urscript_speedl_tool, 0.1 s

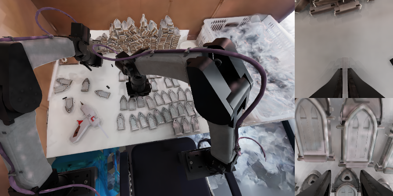R -10 534 253, 1 100 -1, 97 -1 23, 34. L -236 525 439, 6 89 45, 99 -1 -11, 6. Camera 548, 6 91 41, 100 -6 0

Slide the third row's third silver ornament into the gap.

speedl(in_tool([0.000, 0.000, 0.000, 0.00, 0.00, 0.00]), a=5) # right
rq_move(161) # right
speedl(in_tool([0.007, 0.004, -0.028, 0.01, 0.03, 0.01]), a=5) # left
rq_move(255) # left
